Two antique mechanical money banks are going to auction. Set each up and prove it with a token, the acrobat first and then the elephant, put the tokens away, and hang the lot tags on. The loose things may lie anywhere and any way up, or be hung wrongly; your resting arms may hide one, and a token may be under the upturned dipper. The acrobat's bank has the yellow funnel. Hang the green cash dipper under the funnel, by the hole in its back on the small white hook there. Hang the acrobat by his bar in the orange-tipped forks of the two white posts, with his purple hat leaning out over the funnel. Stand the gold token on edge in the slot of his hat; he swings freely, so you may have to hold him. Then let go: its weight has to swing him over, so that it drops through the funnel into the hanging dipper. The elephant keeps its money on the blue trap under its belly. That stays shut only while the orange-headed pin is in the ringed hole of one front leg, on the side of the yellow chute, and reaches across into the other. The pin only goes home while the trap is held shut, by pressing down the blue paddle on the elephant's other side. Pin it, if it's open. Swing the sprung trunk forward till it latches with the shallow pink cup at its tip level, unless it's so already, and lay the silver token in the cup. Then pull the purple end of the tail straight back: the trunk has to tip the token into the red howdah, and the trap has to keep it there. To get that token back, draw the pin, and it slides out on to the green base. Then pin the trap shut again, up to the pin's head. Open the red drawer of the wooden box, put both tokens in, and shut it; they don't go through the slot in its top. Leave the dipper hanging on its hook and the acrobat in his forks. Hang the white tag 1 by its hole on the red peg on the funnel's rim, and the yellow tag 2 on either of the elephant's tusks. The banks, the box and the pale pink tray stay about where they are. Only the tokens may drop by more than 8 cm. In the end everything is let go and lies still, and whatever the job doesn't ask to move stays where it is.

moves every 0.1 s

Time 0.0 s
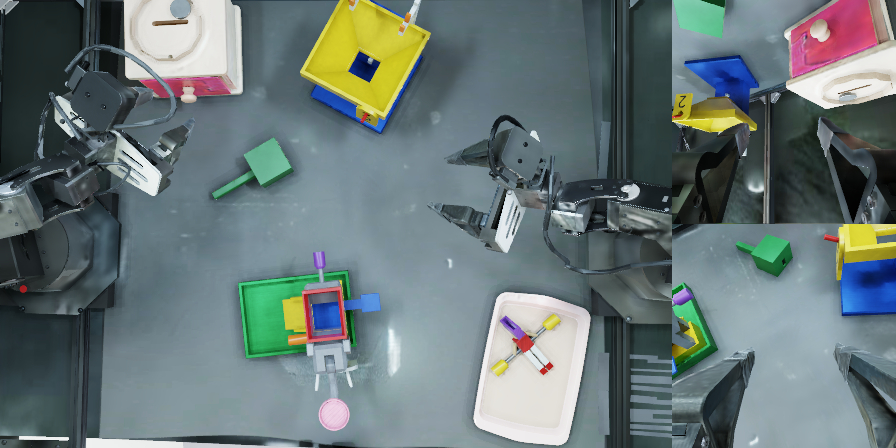C587 R529682273419556520537522590059 L442671298547565560421500562060

R492495497507499496500 L502509497495503505475
R484489494513499493500 L504517495491506510475
R476482491518498492500 L507522495487507513485
R473478490520499492500 L510520494486507512500
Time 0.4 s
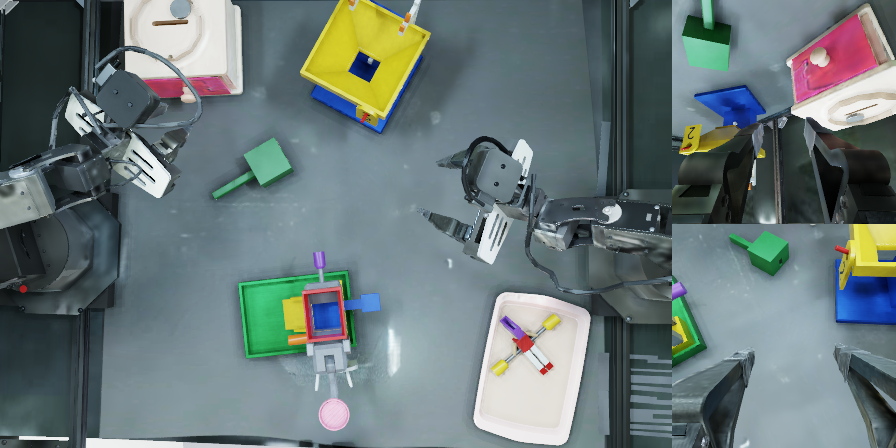C587 R524680271425560528537504593059 L442678296540578549427495568035

R473477493521502492500 L511520494486506512500
R472476492520503493500 L511519493486506512500
R473477493521505494500 L513517493486507512500
R474476493521506494500 L513516494485507512500
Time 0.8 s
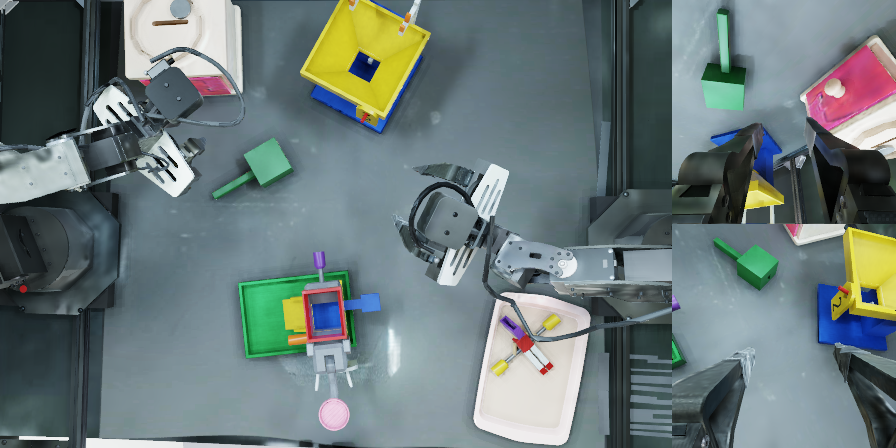C587 R517676269432560542539480590059 L445686294530589533433495574035

R475476492520508495500 L513515495485507512500
R476476493520509497500 L513514495486506512500
R476476492520510498500 L514514495486506512500
R477476493519511499500 L514513495486507512500
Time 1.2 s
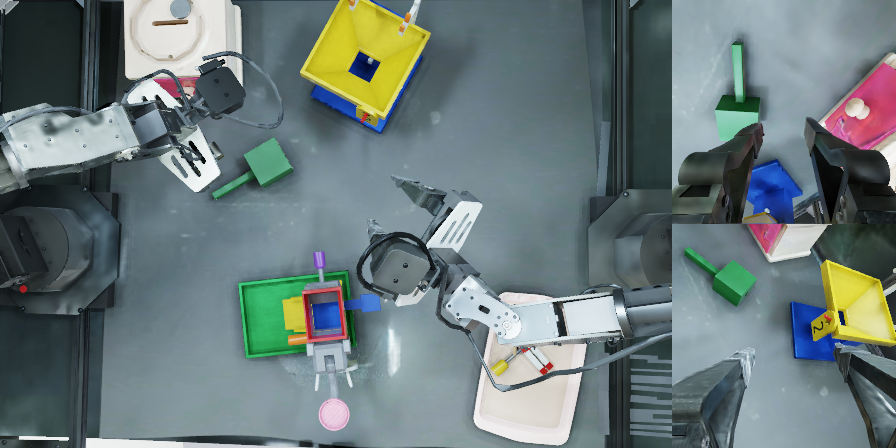C587 R508671267443551565546454576059 L448694291513598511442498582035

R478475493518512500500 L513513495487507512500
R480475493518513501500 L513513496487507512500
R486480495512509502500 L510507497491505507500
R488481495510509504500 L506502499496502502500
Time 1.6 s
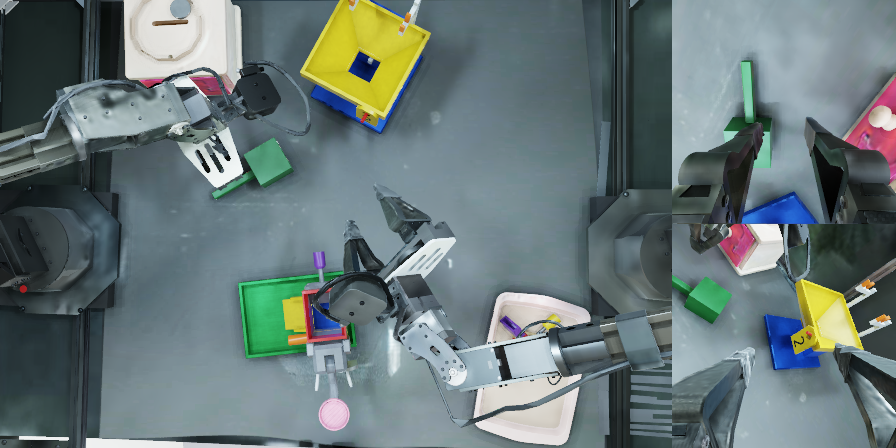C587 R503667265454538580553440560059 L450700289499600497449502586035

R488481496510509505500 L503500500
R488481495510509505500 L503500500
R491482495506506505500 L503500500
R492483496505506505500 L501501499
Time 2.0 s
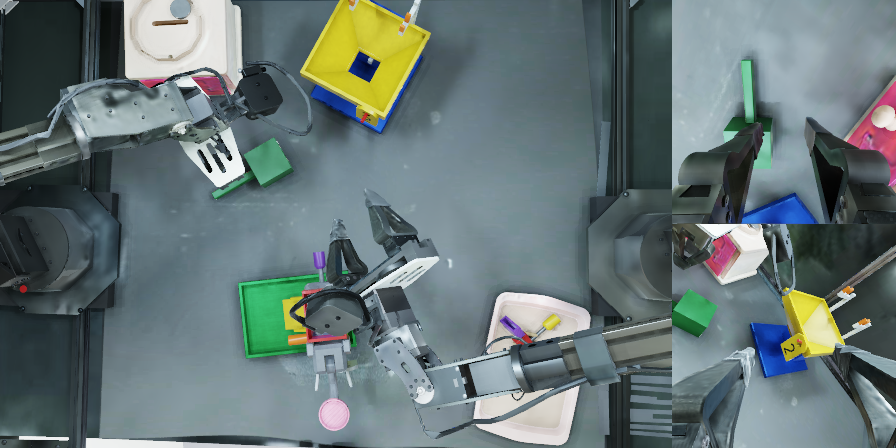C587 R500666264461530587558435549059 L451700289500600497449502586035

R493484496505506505500 L500501499
R493483496505506505500 L499502498
R492483495505506505500 L499502498
R492482495506507506500 L499502499
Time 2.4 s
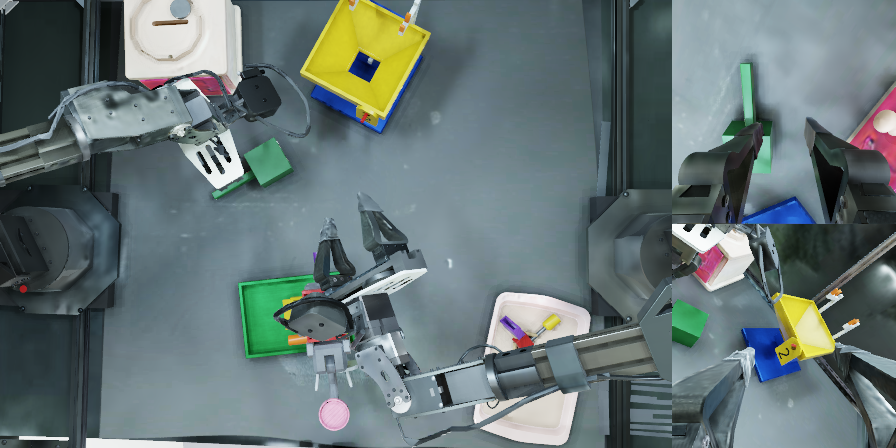C587 R497664264468524592563433540059 L450702289500600497449502586035

R495484496504504505500
R498486497502502505500
R498487497501500504500
R499487497501500504500
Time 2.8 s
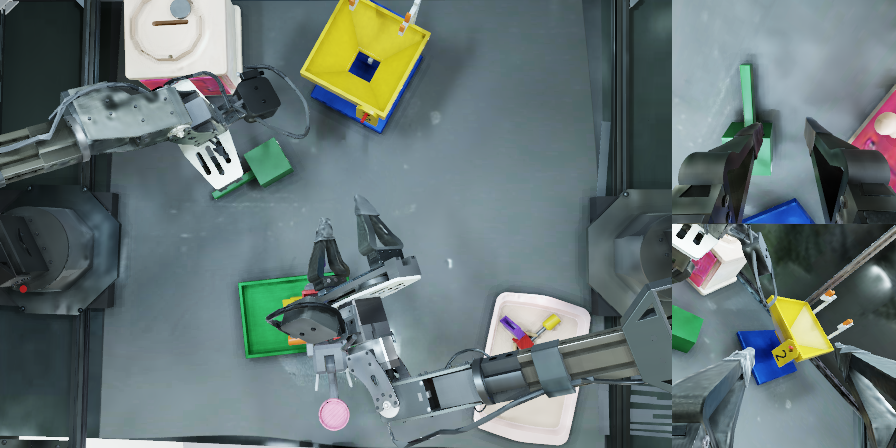C587 R496663264470521593565433536059 L450702289500600497449503586035

R499487497500500504500 L501498500
R499487497500500504500 L501498500
R499488497500500504500 L501498500
R499488497500500504500
R499488497500500504500
R500488497500500504500 L501498500
R500488497500500504500 L501498500
R500488497500500504500
R499488497500500504500
R500488498500500504500
R499489498500499504500
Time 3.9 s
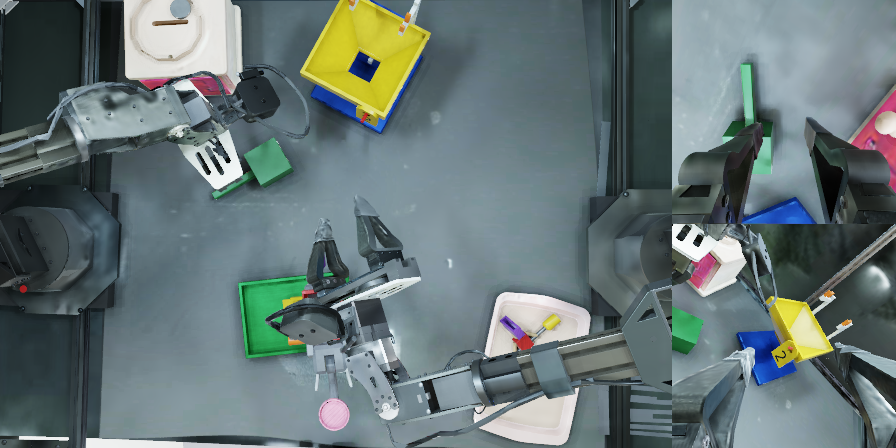C587 R496663263470521593565433536059 L450702289501600497449503586035

R499489499500500504500
R499490499500500503500
R500490499500500503500
R500490499500500503500
R500490499500500503500
R500490499500500503500
R500490499500500503500
R500490499500500503500
R500490499500500503500
R500490499500500503500
R500490499500500503500 L508507491
R500490499500500503500 L516514482
R500490499500500503500 L520521477500502500500
R500490499500500503500 L517523478
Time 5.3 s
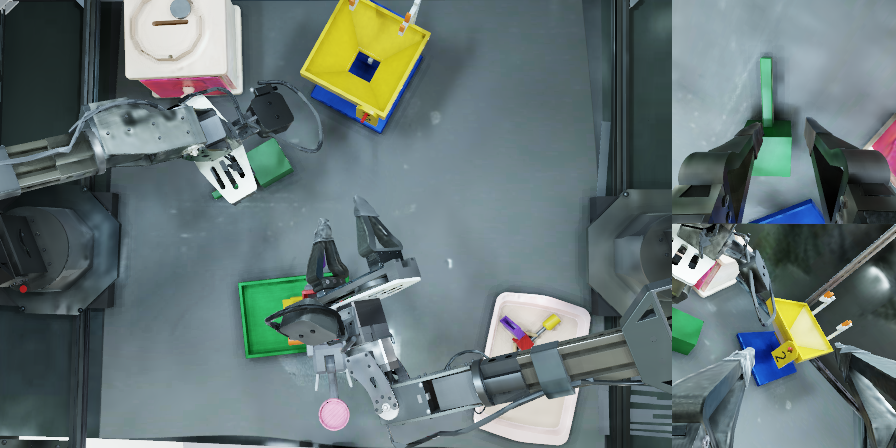C587 R496663263470521593565433536059 L455706284502600498449503586035

R500490499500500503500 L512521484
R500491499500500503500 L505520490
R500490499500500503500 L501519495
R500490499500500503500 L499518498
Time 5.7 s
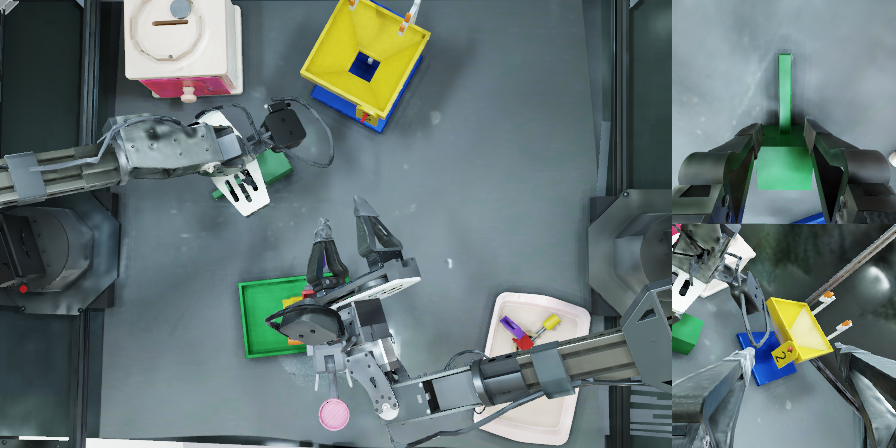C587 R496663263470521593565433536059 L458712281503600498450503586035

R500490499500500503500 L498516498
R500490499500500503500 L498512498
R500490499500500503500 L497511497
R500490499500500503500 L497511497
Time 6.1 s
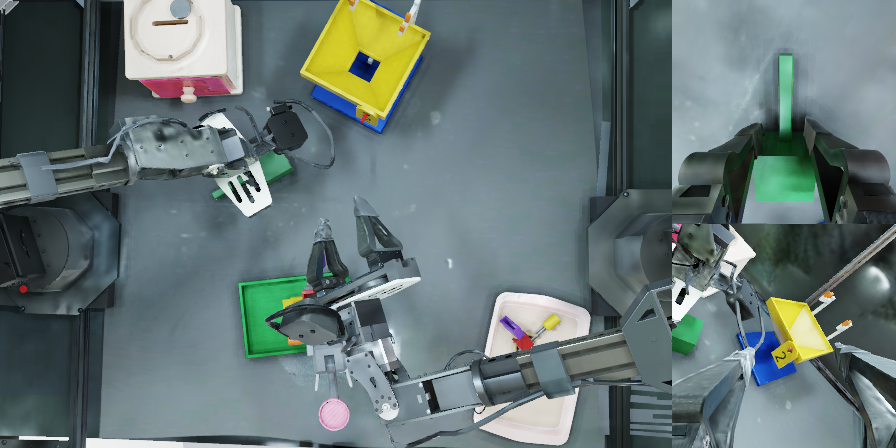C587 R496663263470521593565433536059 L458715281503600497450503586035

R500491499500500503500 L497512498
R500491499500500503500 L497512498
R500490499500500503500 L497509498
R500491499500500503500 L497506498
